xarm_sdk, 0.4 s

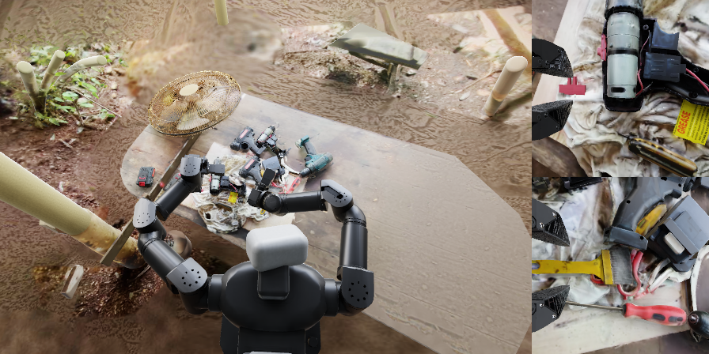R 465 38 42, 31 -14 -94, -41 -91 0, 51. L 533 372 39, 0 10 -99, -100 -3 0, 28. Camera -103 11 1341, 48 2 -88, 3 -100 -1
right.set_servo_cartesian([465.5, 37.6, 41.9, -179.9, -20.1, -24.1])
right.set_gripper_position(472)
left.set_servo_cartesian([532.9, 371.7, 39.0, -179.9, 6.0, -88.2])
left.set_gripper_position(260)

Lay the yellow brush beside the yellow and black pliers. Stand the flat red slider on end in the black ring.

right.set_servo_cartesian([465.2, 36.0, 19.4, -180.1, -20.2, -24.1])
right.set_gripper_position(482)
left.set_servo_cartesian([531.6, 370.7, 15.9, -180.2, 5.9, -88.2])
left.set_gripper_position(254)
